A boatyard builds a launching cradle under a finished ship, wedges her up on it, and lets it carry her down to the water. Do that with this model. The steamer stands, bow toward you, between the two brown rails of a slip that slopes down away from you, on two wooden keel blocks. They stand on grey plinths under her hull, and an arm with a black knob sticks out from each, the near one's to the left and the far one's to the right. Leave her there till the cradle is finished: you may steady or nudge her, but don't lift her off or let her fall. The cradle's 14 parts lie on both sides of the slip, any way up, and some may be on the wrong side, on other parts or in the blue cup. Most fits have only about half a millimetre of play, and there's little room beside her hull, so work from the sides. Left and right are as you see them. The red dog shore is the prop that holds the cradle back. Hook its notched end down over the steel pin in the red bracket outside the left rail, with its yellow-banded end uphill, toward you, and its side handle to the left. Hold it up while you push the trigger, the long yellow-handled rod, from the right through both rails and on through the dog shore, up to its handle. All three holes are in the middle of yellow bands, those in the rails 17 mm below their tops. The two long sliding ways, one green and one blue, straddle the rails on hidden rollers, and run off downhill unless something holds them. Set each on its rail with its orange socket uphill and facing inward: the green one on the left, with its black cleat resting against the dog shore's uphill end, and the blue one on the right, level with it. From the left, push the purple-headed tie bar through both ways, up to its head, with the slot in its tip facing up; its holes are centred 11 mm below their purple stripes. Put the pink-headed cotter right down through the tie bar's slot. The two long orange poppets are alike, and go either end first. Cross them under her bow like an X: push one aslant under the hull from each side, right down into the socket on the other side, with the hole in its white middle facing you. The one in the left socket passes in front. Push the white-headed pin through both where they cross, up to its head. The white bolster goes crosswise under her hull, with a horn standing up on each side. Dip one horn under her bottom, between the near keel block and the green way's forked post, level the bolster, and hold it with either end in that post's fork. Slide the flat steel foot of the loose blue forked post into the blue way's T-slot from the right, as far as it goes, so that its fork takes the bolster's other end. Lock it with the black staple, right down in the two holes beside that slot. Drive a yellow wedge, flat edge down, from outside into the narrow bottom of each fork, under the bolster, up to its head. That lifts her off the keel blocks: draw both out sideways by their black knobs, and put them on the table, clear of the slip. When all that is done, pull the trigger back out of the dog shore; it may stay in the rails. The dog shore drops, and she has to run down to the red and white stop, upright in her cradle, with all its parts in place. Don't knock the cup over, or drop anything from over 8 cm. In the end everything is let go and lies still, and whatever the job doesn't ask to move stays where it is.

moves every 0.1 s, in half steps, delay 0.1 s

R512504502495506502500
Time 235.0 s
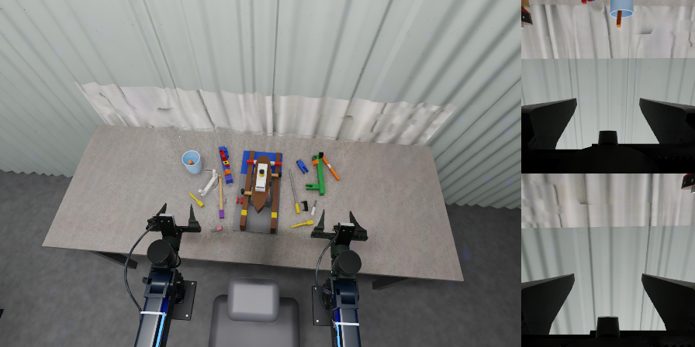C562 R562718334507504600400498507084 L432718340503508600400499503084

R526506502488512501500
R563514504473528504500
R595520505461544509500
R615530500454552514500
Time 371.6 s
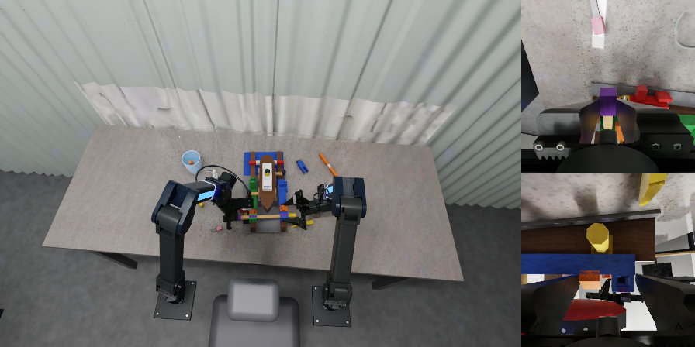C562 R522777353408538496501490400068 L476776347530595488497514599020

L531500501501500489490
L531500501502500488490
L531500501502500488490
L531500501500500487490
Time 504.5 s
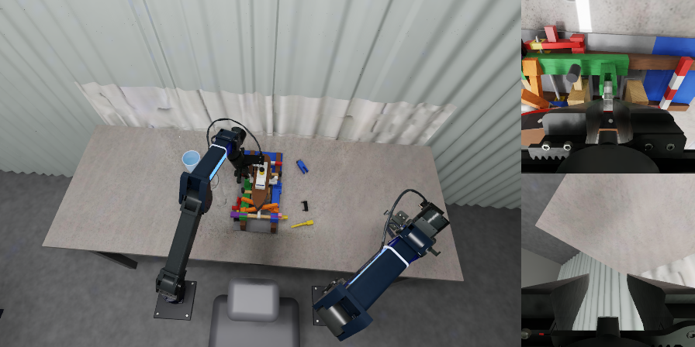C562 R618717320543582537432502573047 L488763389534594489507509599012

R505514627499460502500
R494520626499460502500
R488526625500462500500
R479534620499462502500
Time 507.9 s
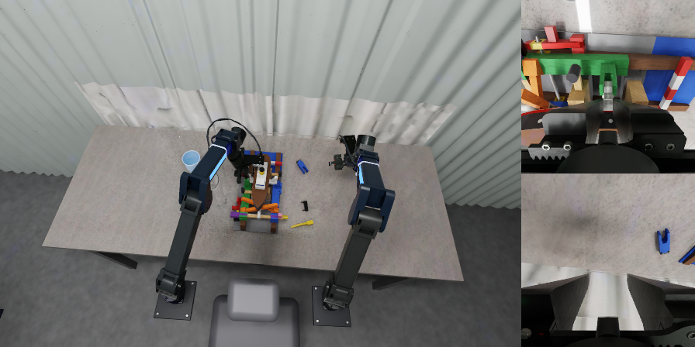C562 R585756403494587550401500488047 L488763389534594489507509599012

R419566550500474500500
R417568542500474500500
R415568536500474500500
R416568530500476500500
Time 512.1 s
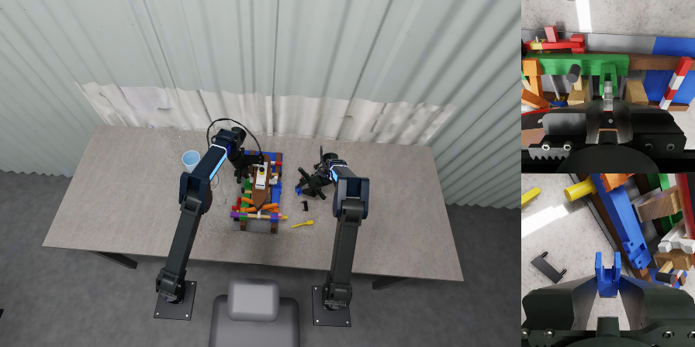C562 R539775379438579506440449562023 L488763389534594489507509599012

R486498506438556535490
R487496507436554534490
R491494509436552536490
R493494510437548532490
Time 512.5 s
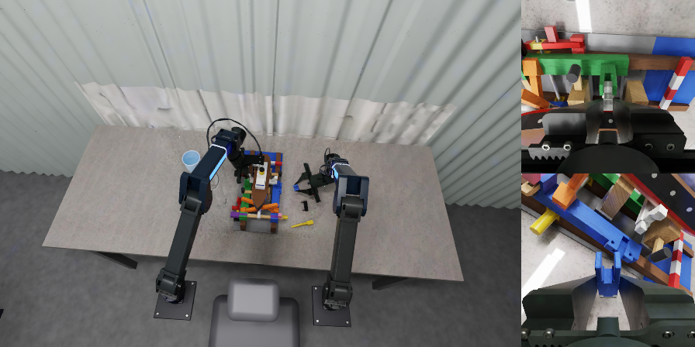C562 R537776382426567503475468591023 L488763389534594489507509599012

R494492508438544531490
R492492507447536526490
R490494506456530524490
R478498504469520515490
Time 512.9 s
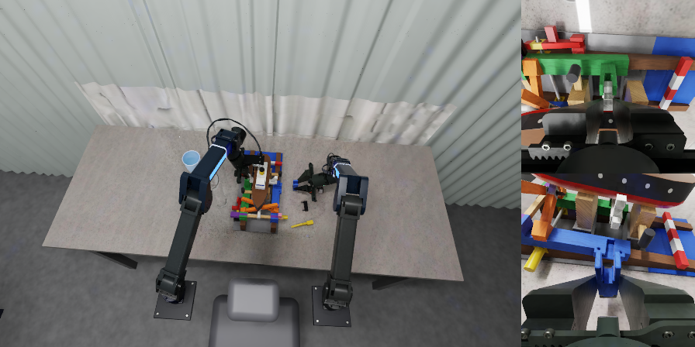C562 R536776384417555503502498600023 L488763389534594489507509599012

R467500503481512510490
R460498503493506505490
R452496504495502504490
R463492505
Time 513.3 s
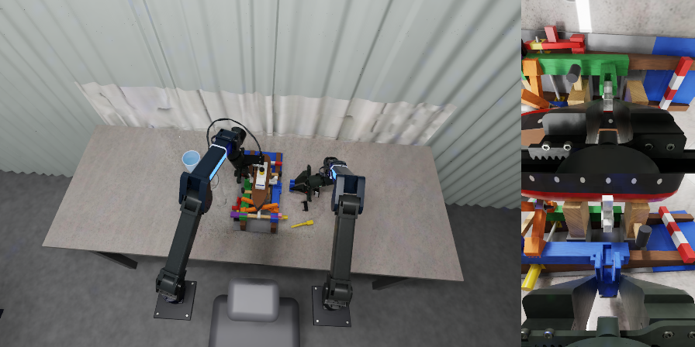C562 R531778385415552503510509599023 L488763389534594489507509599012

R477488506
R487488502
R499488502
R499488502
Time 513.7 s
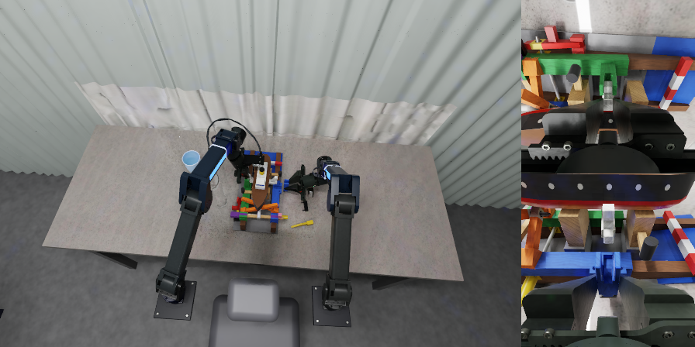C562 R526778385415552503509510599023 L488763389534594489507509599012

R500488500
R500488500
R500488500
R500492500
R500496500
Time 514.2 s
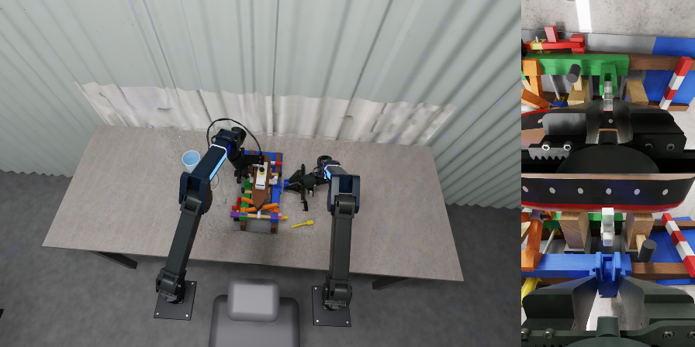C562 R526777385414551503509510599023 L488763389533594489507509599012

hold
hold
hold
hold
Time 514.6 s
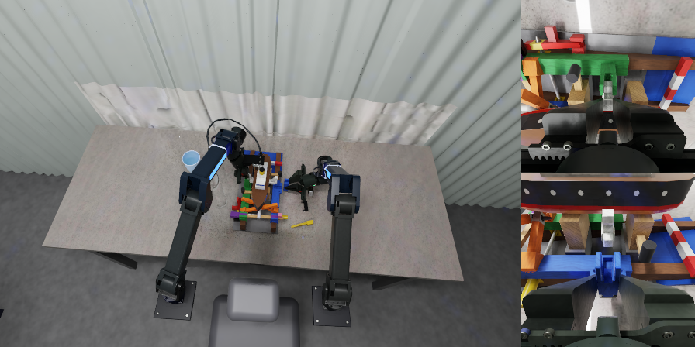C562 R526776385414551503509510599023 L488763389534594489507509599012

L500502500498500495490
L497502501498500487490
L501500498498500487490
L504500497498500492490
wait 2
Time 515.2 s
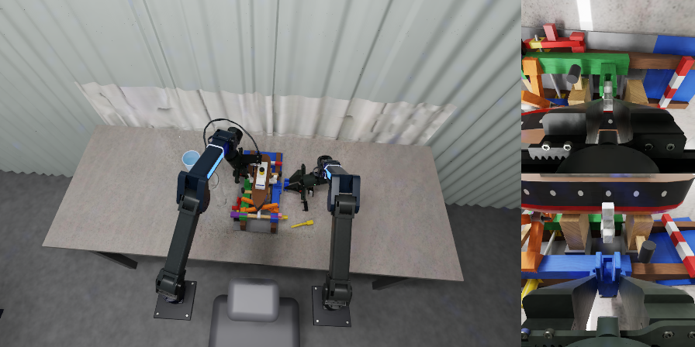C562 R526776385414551503509510599024 L487763389539591488507510599012

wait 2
R496496500501500503490
R494492499
R496494500
R497496501
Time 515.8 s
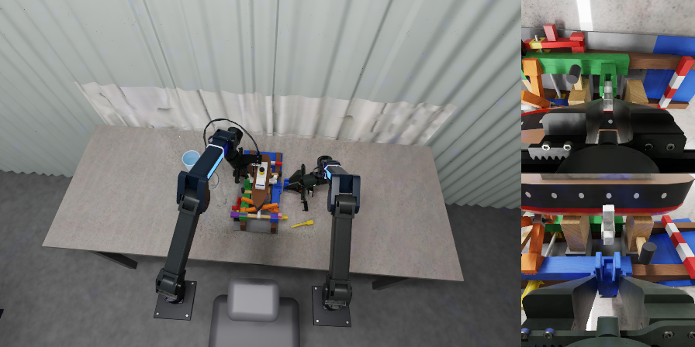C562 R526776385413550503510511599024 L487763389538592488507510599012

R490498502
R485498503
R483500502
R481500501
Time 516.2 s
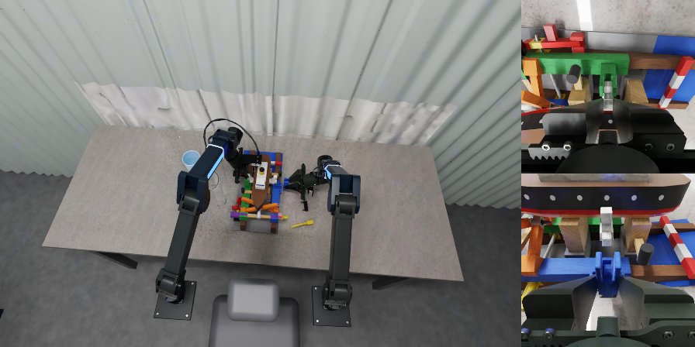C562 R525776386413550504510511599024 L487763389538592488507510599012

R481500501
R485500503
R490498502
R492498502
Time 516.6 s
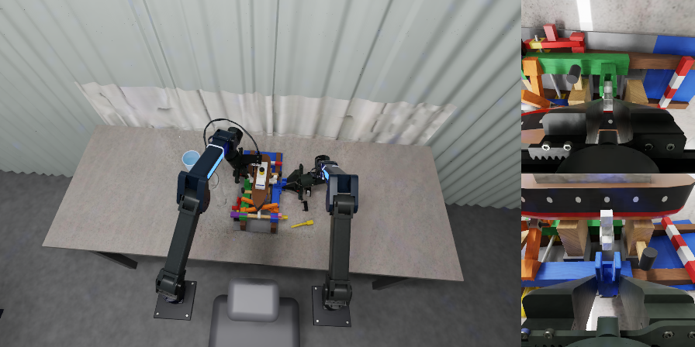C562 R523776386414550504511511599024 L487763389538592488507510599012

R495498502
R496498503
R496498503
R496498503
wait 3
